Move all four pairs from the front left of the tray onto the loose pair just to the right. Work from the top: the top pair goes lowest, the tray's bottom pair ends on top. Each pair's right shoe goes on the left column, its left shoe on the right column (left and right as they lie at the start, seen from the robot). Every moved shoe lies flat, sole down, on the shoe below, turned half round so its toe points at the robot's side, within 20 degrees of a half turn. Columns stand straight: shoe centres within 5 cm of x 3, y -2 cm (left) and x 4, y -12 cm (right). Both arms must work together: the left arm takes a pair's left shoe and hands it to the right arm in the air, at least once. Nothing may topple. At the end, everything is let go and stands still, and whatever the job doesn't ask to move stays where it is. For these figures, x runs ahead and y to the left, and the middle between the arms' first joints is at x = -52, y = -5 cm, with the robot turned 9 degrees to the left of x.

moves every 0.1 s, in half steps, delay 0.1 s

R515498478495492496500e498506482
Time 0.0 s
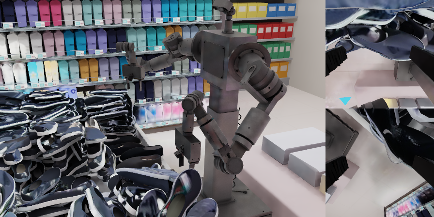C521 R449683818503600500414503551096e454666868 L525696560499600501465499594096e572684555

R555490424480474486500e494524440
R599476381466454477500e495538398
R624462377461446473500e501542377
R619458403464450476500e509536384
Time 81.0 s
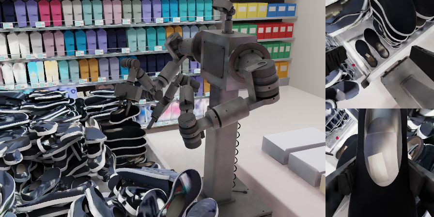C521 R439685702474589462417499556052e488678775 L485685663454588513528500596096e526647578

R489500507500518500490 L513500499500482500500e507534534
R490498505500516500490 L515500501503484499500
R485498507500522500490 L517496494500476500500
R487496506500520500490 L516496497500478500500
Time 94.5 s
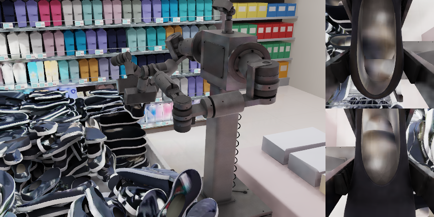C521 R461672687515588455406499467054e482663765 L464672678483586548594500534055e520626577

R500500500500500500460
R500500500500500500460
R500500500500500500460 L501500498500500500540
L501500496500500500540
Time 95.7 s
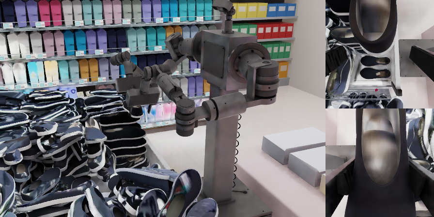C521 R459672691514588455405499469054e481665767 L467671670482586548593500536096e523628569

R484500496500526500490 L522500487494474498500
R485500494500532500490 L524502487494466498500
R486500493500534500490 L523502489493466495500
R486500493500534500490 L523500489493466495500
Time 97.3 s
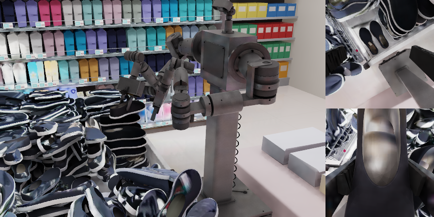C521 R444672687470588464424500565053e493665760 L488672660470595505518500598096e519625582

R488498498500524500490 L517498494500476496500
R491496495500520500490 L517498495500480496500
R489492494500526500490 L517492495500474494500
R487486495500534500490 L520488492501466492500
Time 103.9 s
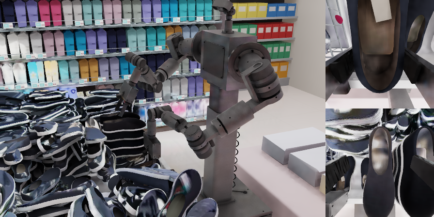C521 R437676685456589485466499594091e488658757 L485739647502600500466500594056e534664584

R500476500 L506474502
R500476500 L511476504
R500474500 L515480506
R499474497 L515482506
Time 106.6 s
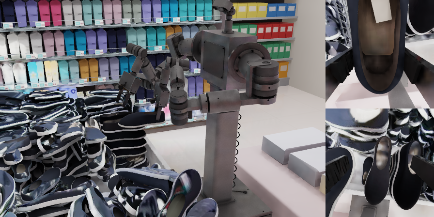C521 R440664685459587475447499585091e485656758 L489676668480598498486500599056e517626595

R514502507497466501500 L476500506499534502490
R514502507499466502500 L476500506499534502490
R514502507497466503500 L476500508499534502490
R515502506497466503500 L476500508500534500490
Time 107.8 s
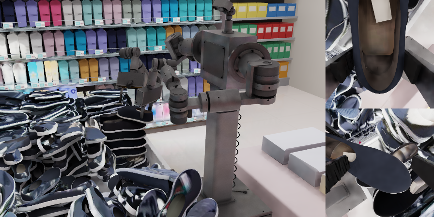C521 R452664689488584447402499521091e479667769 L474676674482597514561500579056e516622591

R507500505498484499500e507502498 L488498504500516500490
R514498503498476499500 L485496507499524502490
R509498505498480499500 L485496505499522502490
R509492503497476501500 L485492505502526501490
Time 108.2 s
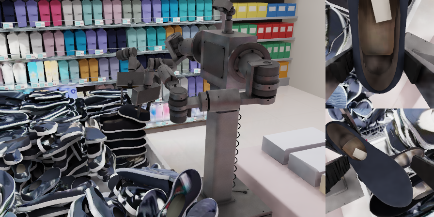C521 R454664690497583444400499505091e479667770 L471676675484597516573500568056e516621592

R513488505496466500500 L483488506502532501490
R512486507496466499500 L480486508500534500490
R511486506498466499500 L480486508500534500490
R511486504498470499500 L480484508502530501490
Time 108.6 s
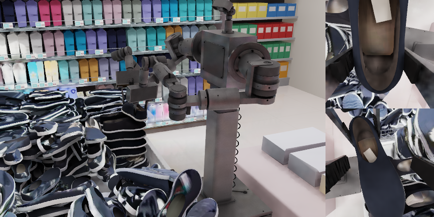C521 R457661691511581443402499479091e475665771 L467673676489597520588500547056e516619594

R513486505498476499500e498484489 L482484508502526501490
R508492503498488499500e505492491 L490492505500512500490
hold
hold
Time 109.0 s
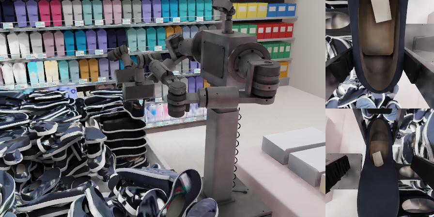C521 R459659692520581444406499466091e474662770 L464671677492597522594500534056e515617597

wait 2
R501510496
R503520492
R505524493
R505524491
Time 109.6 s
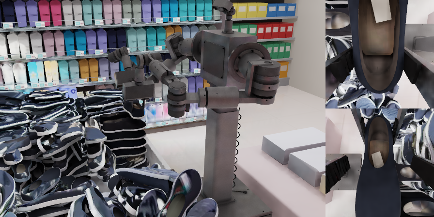C521 R459662690520580444406499466091e475664770 L464671677492597522594500534056e515617597

R505522491
R505522493
R503524491
R503524491e521512495
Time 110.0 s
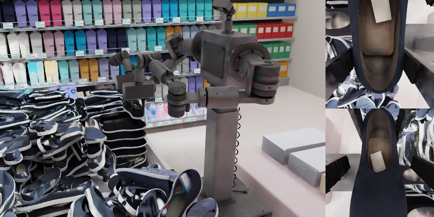C521 R460666689520580444406499466091e477666771 L464671677492597522594500534056e515617597

R505524493e521512495
R507522492
R504514495500500500460
R501506498500500500460
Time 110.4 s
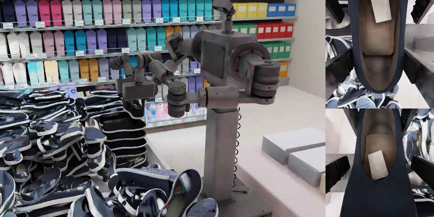C521 R461671687520580444406499466065e480669771 L464671677492597522594500534056e515617597

R500502500500500500460
R500502500502500501460
R500502500502500501460
R500500500500500500460
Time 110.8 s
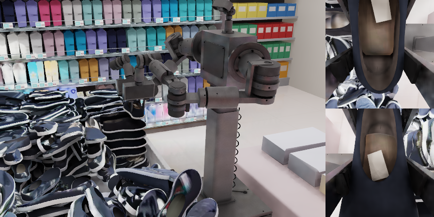C521 R461672687519581444406499466055e481669771 L464671677492597522594500534056e515617597

R500500500500500500460 L501500498500500500540
L501500498500500500540
R498500506 L504500489500500500526
R495500513 L508500477
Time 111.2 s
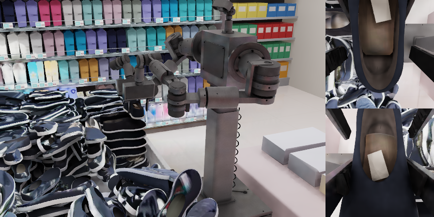C521 R461672687519581445406499466054e480669771 L464671676492597522594500534095e515617595

R494500515 L510500474
R494500515 L509500476
R493500514 L508502477
R491500514 L510502478
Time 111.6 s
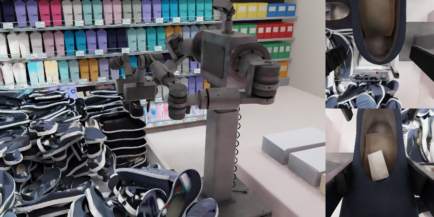C521 R460672690519581445406499466054e480670772 L466671672492597522594500534096e516618591

R487500512500508500490 L516500480500492500500
R481500512500518500490e515510501 L519500483500482500500
R479500511500526500490e519514501 L522502487500474500500
R481498510498530499490 L523502489500470500500
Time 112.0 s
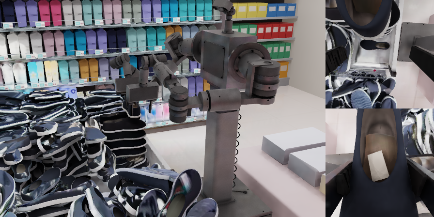C521 R456672693514581443403499476054e481671773 L470671668489597521590500543096e517619586

R479500511500530500490 L521500489498468499500
R477500511500532500490 L521500489498468499500
R479500511500532500490 L523502489500470500500
R479500511500530500490 L523502489500468500500
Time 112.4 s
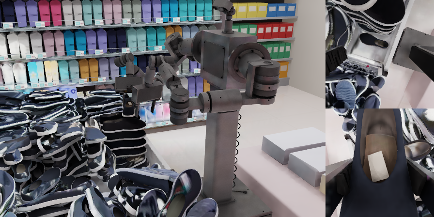C521 R451672696497581441400500504054e485675774 L475671665484597517575500567096e518620582

R479500511500532500490 L523500489500468500500
R479500511500532500490 L523500489500468500500
R479500511500530500490 L523502489501468498500
R479500511500530500490 L523502489501470498500
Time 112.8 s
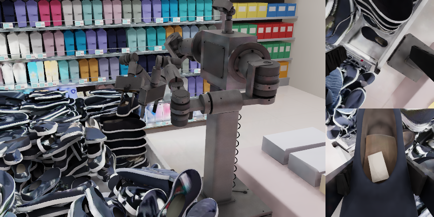C521 R445672699483581444404500529054e488677774 L480671663481597513555500583096e518622581

R479500511500532500490 L522500487500468500500
R479500511500532500490 L523500489498468499500
R481498510500530500490 L523502489498468499500
R481498512502530501490 L523502489500468500500
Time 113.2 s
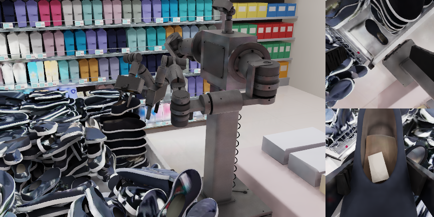C521 R441672701471581449413500549054e490677774 L485671661479597507535500594096e518622581

R479500511500532500490 L523500489500470500500
R479500510500530500490 L522500491500470500500
R490500505500516500490 L512500496500482500500
R490496505500514500490 L512500496500486500500
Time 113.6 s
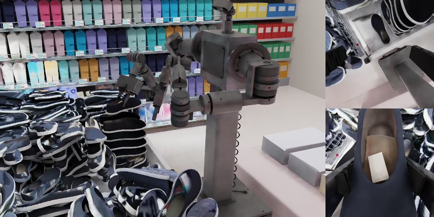C521 R436672703461581457426499567054e492677772 L489671659478597502513501599096e518623582

R484496509500522500490 L516498491501478498500e501516509
R487496506499520502490 L515498493501480498500e500518511
R486492508500524500490 L517494495500476500500
R484486509500530500490e488482487 L518488492500470500500
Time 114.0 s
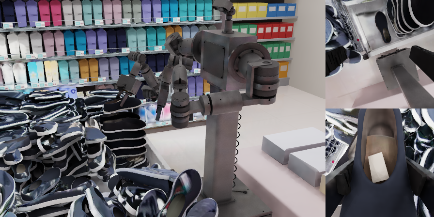C521 R433671706453581466440499580054e493675770 L493670657478598498494501600096e518625584

R482482508500530500490e485480488 L520486492500468500500
R479484511500530500490 L520486492500468500500
R482484508500526500490 L518486492500474500500
R484484509500522500490 L518486492500478500500e500510513
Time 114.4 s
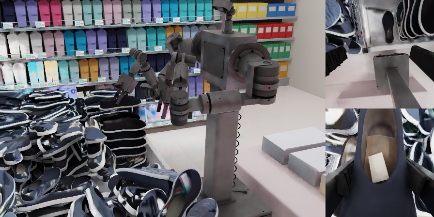C521 R429668708447582476458499591054e491672767 L497667655479598494473501596096e517624587

R492490504500512500490 L510492495500488500500e501512509
L504500501
hold
hold
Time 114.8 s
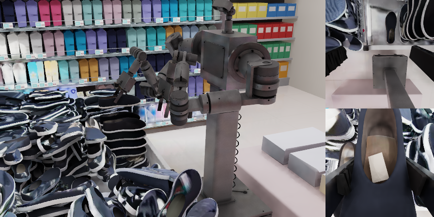C521 R427667709446582480465499594054e491670765 L499666654480598492466501594096e517625588

hold
L497512508503498499500e503508499
L487548523507496494500e506528502
L475592540510496489500e511550506
L466634552513494488500e516570510
L461668549512494490500e523584513
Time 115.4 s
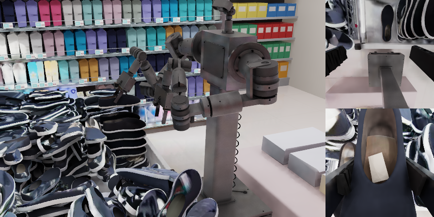C521 R427667709446582480465499594054e491670765 L493685663486599500463495593096e520635590

L460692539509496493500e531590515
L467706526506496496500e537592516
L479706511503500499500e541590515
L491694497499506502500e544582514
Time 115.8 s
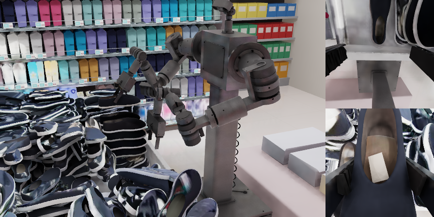C521 R427667709446582480465499594053e491670765 L485723670488599506461490591096e526652592

L502666488499508504500e541568511
L507626486497508503500e534550506
L509574488497504503500e519530505
L506524496e507510498
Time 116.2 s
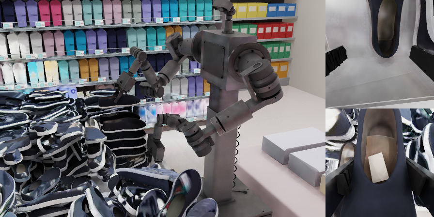C521 R427667709446582480465499594053e491670765 L484755668486599505466490593096e533665595

L503504499
hold
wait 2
R500504500 L491506501499500504500
R500508500 L484514503497498509500
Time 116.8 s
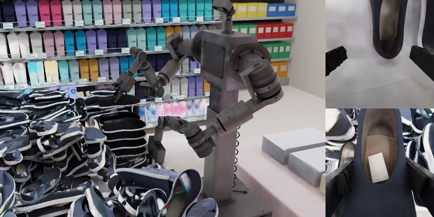C521 R427667709446582480465499594053e491670765 L484757668484599505466490594096e534667595

R499510502 L487518501497498509500
R499510502 L489518502497500509500
R500510500 L491518501497500508500
R500510500 L496520500
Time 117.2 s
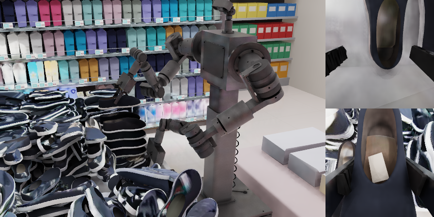C521 R427669709446582480465499594053e491671766 L481760668477597502466490593096e535668597

R500510500e491508512 L496522500
R500510500e491508512 L498522499
R497510501 L498522499
R499512502 L498522499
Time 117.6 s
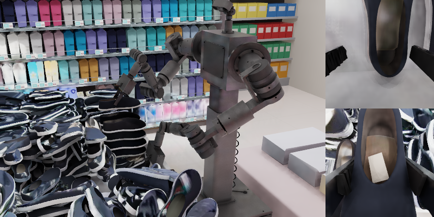C521 R427671709446582480465499594053e491672767 L480765668477597502466490593096e536670599

R499510502 L498522499
R500510500 L498524499
R500510500 L500514500500500500460
R500510500 L502506501500500500460
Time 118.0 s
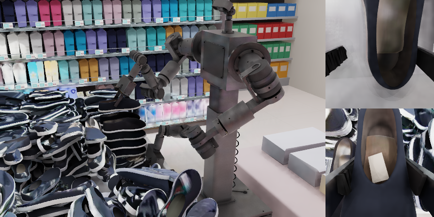C521 R427673709446582480465499594053e491673768 L480770668477597502466490593084e537671601

R500510500 L500502500500500500460
R500510500 L500500500498500499460
R499512502e491508512 L500500500498500499460
R501512503e491508512 L500500500500500500460
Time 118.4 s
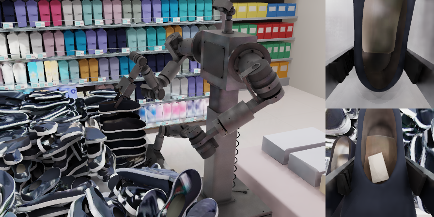C521 R427675708446582480465499594053e492675769 L480770668477597502466490593057e537671602

R499510502 L502490494501500498460
R500510500 L502480490501500496460
R500510500 L500476489501500496490
R500510500 L500474489501500496490
